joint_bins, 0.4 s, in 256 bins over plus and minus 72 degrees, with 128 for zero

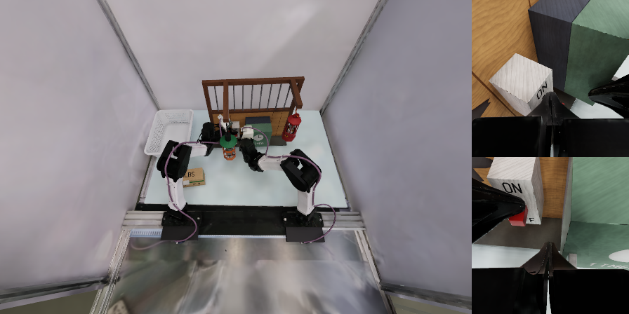R joints 45 110 59 33 36 12, 423 -14 122, 96 13 -26, 13 -99 -1, 0. L joints -21 115 62 44 35 8, 466 33 142, 55 -82 -13, -83 -56 -4, 0. Camera -180 7 961, 50 2 -86, 1 -100 -2

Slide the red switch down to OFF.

128 128 128 128 128 128 0 128 128 128 128 128 128 0
